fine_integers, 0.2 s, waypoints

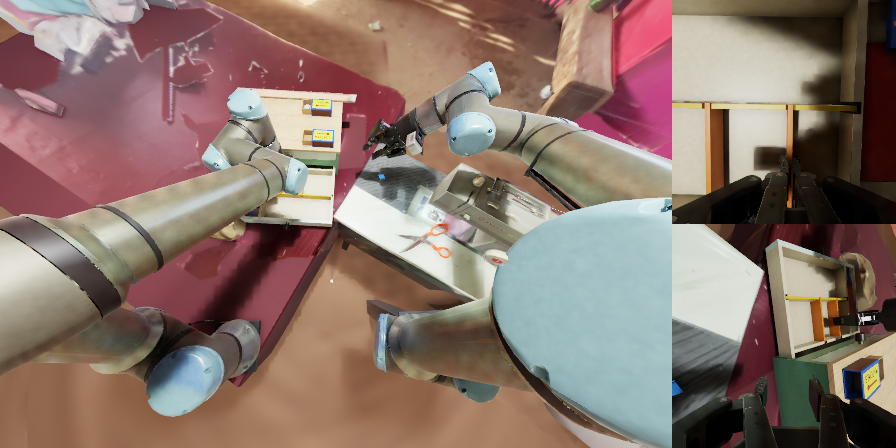R 591 -138 162, 5 65 -75, 19 73 65, 44. L 561 177 47, 0 -1 -100, 7 100 -1, 5. Camera 180 -2 680, 30 -3 -95, -3 -100 2
59095,-13753,16156,-3146,-29097,-10942,4369,56118,17699,4748,1160,31388,-149,508

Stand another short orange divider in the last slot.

59049,-16067,12923,-8896,-27974,-7574,4417,56117,17700,4763,1179,31397,-161,1563
